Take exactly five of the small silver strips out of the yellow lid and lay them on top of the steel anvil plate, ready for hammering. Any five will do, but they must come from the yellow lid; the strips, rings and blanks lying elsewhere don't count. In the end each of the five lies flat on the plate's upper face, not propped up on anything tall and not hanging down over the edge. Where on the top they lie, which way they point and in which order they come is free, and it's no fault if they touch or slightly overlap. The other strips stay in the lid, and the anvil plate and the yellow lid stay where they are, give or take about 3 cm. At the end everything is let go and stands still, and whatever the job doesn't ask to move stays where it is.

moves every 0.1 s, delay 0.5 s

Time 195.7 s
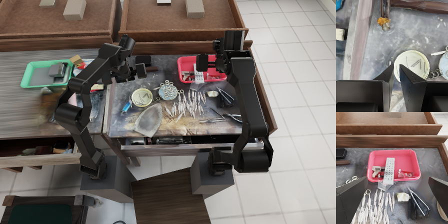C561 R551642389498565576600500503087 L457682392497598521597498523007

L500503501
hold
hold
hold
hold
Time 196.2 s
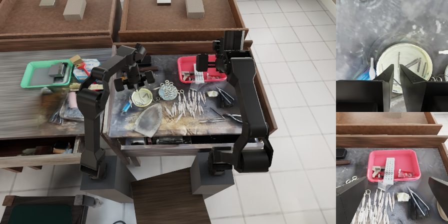C561 R551642389498565576600500503087 L463698392500600500596500530007

L502502499501500500492
L502505499501501500492
L504509499500502500508
L505511499500503500508
L504510498500503500508
L503508499
L502504500
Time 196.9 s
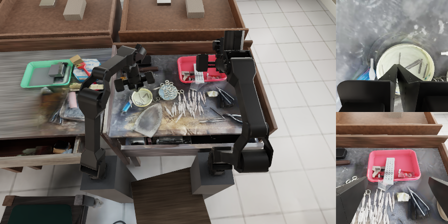C561 R551642389498565576600500503087 L463699392500600500596500529000

L501502499
hold
hold
hold
hold
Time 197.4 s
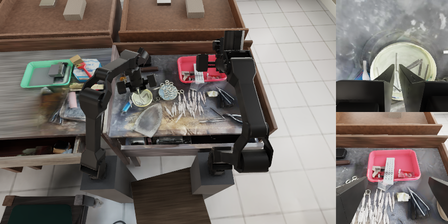C561 R551642389498565576600500503087 L465703392500600500596499526006

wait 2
L500501501
L500503501
L500504501500498500500
L500504501
L499504500
L499505500
L500505500
L500505500
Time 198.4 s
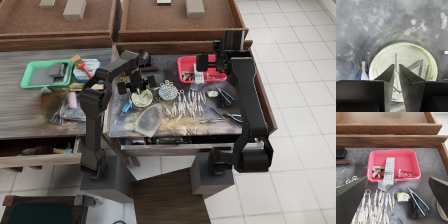C561 R551642389498565576600500503087 L465704392500600500596499526006

L500505500
L500505500
L499506500
L500505500
L500506500
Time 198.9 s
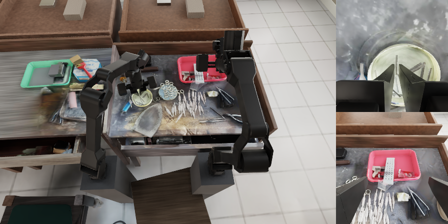C561 R551642389498565576600500503087 L465706392500600500596500528006

L500500500
L500500500
L500501500
hold
hold
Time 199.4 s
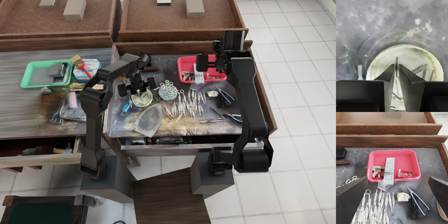C561 R551642389498565576600500503087 L465708392501600501596499528006

L500501500500500500493
L500500500500500500494
hold
hold
hold
L500496499
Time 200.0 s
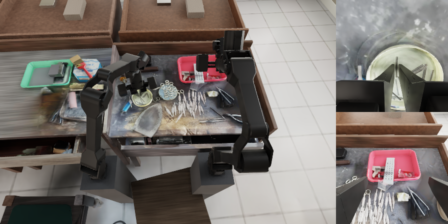C561 R551642389498565576600500503087 L465707392501600501596499528001

L501490498
L500484499
L501481501
L500488501
L501495500
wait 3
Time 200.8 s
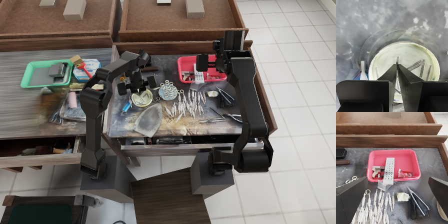C561 R551642389498565576600500503087 L465703391500600500596500528001

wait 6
L506499492500499500499
L512498482500497500499
L523496468500493499499
L531496458499491499499
L534501453499489499499
L534505453500489499499
L522512468500492499499
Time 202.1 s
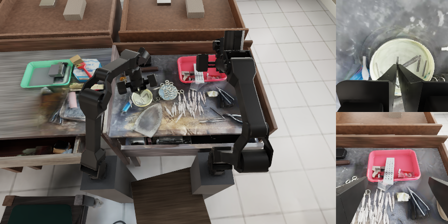C561 R551642389498565576600500503087 L467701388501600500596499529001

L513518481500494500499
L504512493500497500514
L502505497500499500508
L500500501500500500506
L500500500500500500495
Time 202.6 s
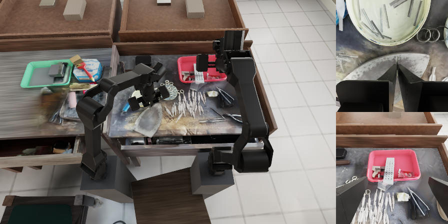C561 R551642389498565576600500503087 L483702367501600501589498545001

hold
hold
hold
hold
L496491505499497500500
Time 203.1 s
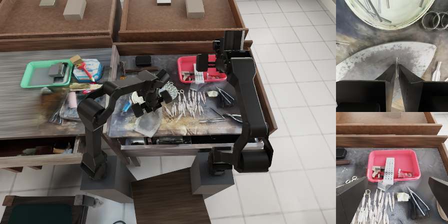C561 R551642389498565576600500503087 L484705366501600501588498547007

L492481510499494500500
L482485526500490500500
L472496539500487500500
L473505538500489500500
L479507528500492500500
L491506513500496500500
L497501505
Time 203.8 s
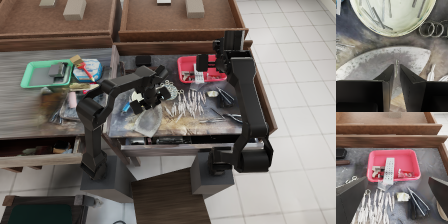C561 R551642389498565576600500503087 L481700371501600500585499553007

hold
hold
hold
hold
hold
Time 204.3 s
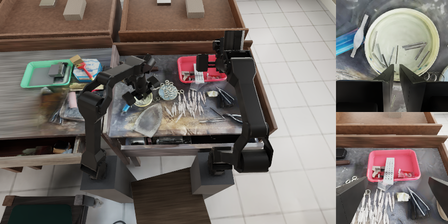C561 R551642389498565576600500503087 L471703382501600501577499563007

L500504499500503500500
L500508498500507500500
L500511499500505500500
L500511500
L500509499
L500507500
L500505500
L500503500
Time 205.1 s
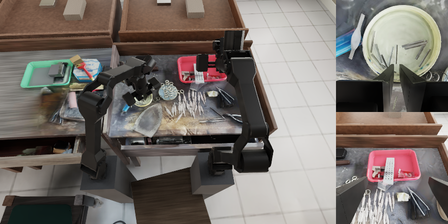C561 R551642389498565576600500503087 L471705382501600501581499558007

L500501499500500501492
L500502499500500501492
hold
hold
hold
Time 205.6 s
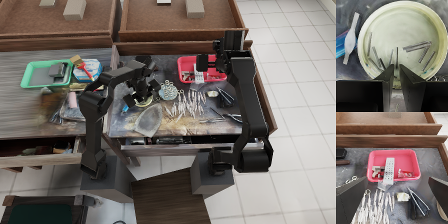C561 R551642389498565576600500503087 L471707382501600501581498559007

L500496499
L499490500
L500485501
L501481501
L501488501
L501496500
hold
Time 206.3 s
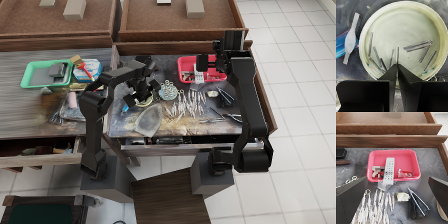C561 R551642389498565576600500503087 L471706382501600501581499559000

hold
hold
hold
L510497492500502500499
L519495481500503499499
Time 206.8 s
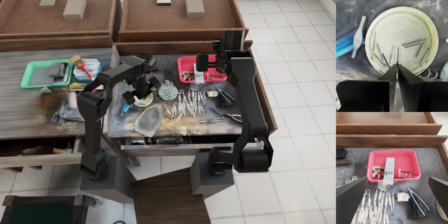C561 R551642389498565576600500503087 L471702382501600501581499559000

L534495467500504499499
L542498460500505500499
L534508468500505500499
L521518479500504500499
L508514492500502500514
L503505497500500500509
L500500501500499500507
L499500501500500500495
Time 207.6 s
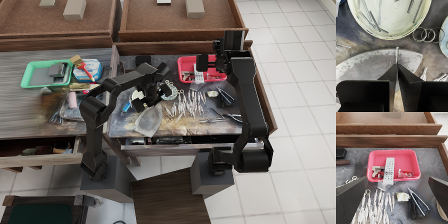C561 R551642389498565576600500503087 L487701367501600501585498553000

hold
hold
hold
L496492503
L494484506500502500500
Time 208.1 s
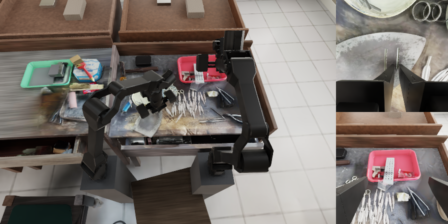C561 R551642389498565576600500503087 L489705366501600501586498552007

L478484520500503500500
L466490531500504501500
L459499537500504501500
L459505537501504501500
L469508528500504500500
L477506520
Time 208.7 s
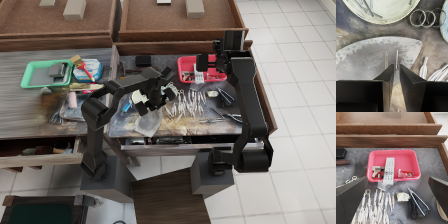C561 R551642389498565576600500503087 L486701369501600500587499550007

L490503509
L496501503
hold
hold
hold
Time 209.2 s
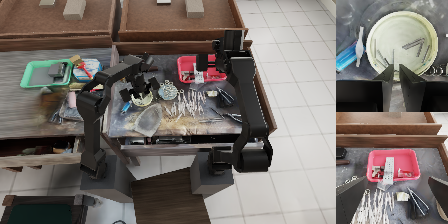C561 R551642389498565576600500503087 L468702384501600500590499544007

hold
L500503500501501500500
L500508499
L500510500
L500510500
